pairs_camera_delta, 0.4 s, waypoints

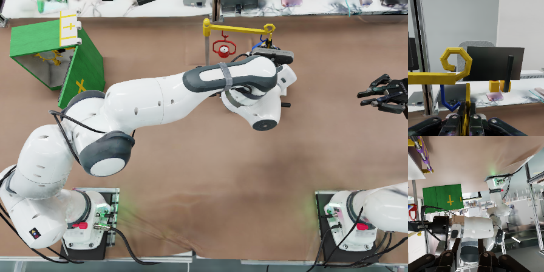R 488 -114 743, -97 17 19, 7 89 -45, 24. L 230 -328 867, 16 -86 48, 99 14 -8, 6. Camera 1051, -2 -32 -95

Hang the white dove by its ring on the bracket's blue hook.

R: position x=+0 y=+0 z=+0 grip=-1 | L: position x=-2 y=+7 z=+10 rotation rx=-0.6 ry=-0.8 rz=+0.4 grip=-6
